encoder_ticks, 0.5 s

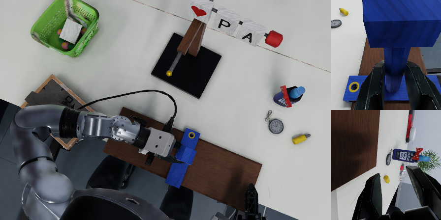R joints 67 -68 -10 -34 -58 11 -26, 166 -245 65, 91 21 -37, 28 35 89, 34. L joints -50 53 -64 -32 -51 19 -16, 181 -65 82, 0 -93 -37, -100 0 0, 20. Camera 133 -37 833, 18 7 -98, 37 -93 0
2813,1269,1933,1661,1389,2176,1747,34,1480,2654,1318,1688,1471,2262,1865,20

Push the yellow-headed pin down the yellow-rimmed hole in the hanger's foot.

2605,1070,1942,1768,1483,2165,1960,35,1480,2654,1318,1688,1471,2262,1865,0
